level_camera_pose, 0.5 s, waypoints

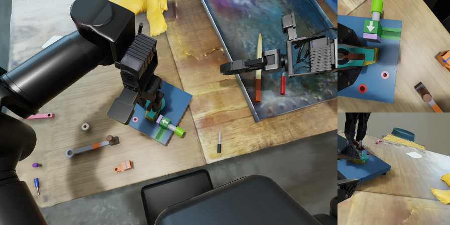R 187 538 329, -87 48 10, 49 82 31, 35. L -65 579 217, 0 100 -5, -92 2 40, 34. Camera 709, 0 95 32, 100 0 0
R547635332413548510549582531035 L484645304500600495408502540034

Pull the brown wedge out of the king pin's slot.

L484645304499600495408501539000
